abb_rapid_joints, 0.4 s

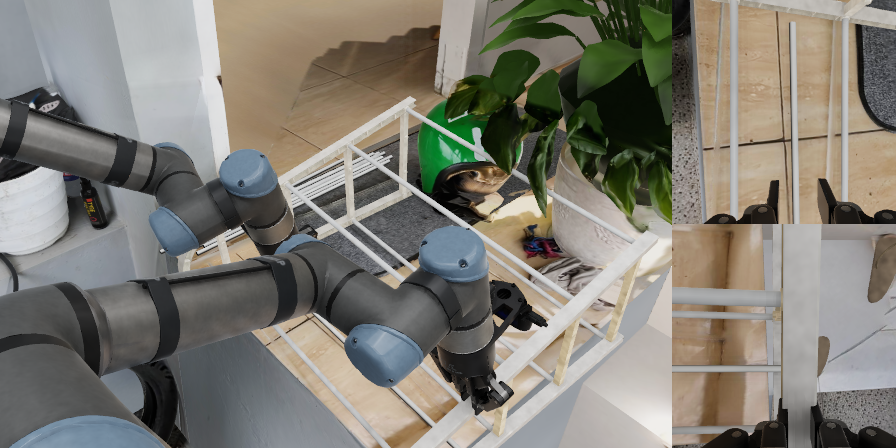R joints -98 -72 -130 -56 84 5, 356 -468 181, 18 -14 -97, -26 -96 9, 17. L joints -119 -94 -119 -40 102 -103, 428 -73 158, 35 4 -94, 91 -25 33, 30. Camera -221 -644 953, 63 47 -62, 59 -80 0
T_ROB_R: MoveAbsJ [-98.5,-72.3,-130.5,-55.7,83.8,5.1], vmax, fine, tool0;
T_ROB_R: g_MoveTo 17.4;
T_ROB_L: MoveAbsJ [-118.8,-94.1,-118.9,-40.0,101.9,-103.1], vmax, fine, tool0;
T_ROB_L: g_MoveTo 30.0;

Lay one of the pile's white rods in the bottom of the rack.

T_ROB_R: g_MoveTo 53.0;
T_ROB_L: MoveAbsJ [-118.8,-94.1,-118.8,-40.2,102.0,-103.1], vmax, fine, tool0;
T_ROB_L: g_MoveTo 30.5;
